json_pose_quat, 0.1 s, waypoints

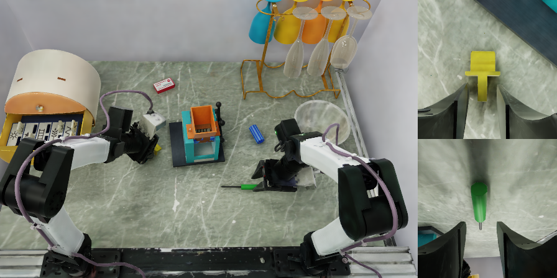R 223 -180 41, -1 25 -97, -100 0 1, 34. L 344 155 24, 47 -49 -74, -71 -70 1, 31. Camera -180 3 960, 52 -4 -85, -2 -100 3
{"right": {"position": [0.223, -0.180, 0.041], "rotation": [0.084, -0.703, 0.700, 0.092], "gripper": 0.034}, "left": {"position": [0.344, 0.155, 0.024], "rotation": [0.144, 0.860, -0.360, 0.333], "gripper": 0.031}}

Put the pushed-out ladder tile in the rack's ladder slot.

{"right": {"position": [0.225, -0.178, 0.013], "rotation": [0.083, -0.688, 0.714, 0.094]}, "left": {"position": [0.337, 0.145, 0.071], "rotation": [0.198, 0.823, -0.422, 0.325], "gripper": 0.032}}
